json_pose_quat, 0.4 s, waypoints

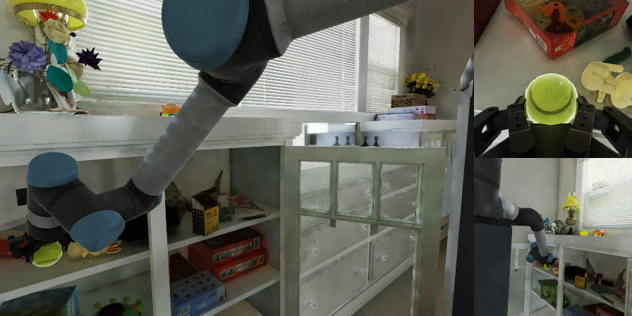R 835 347 63, 63 -9 -77, -14 -99 0, 52. Camera 120 539 349, 59 -80 -11, -81 -59 -2
{"arm": {"position": [0.835, 0.347, 0.063], "rotation": [0.024, 0.938, -0.065, 0.338], "gripper": 0.052}}

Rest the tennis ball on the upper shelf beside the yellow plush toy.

{"arm": {"position": [0.854, 0.344, 0.034], "rotation": [0.023, 0.939, -0.064, 0.338], "gripper": 0.018}}
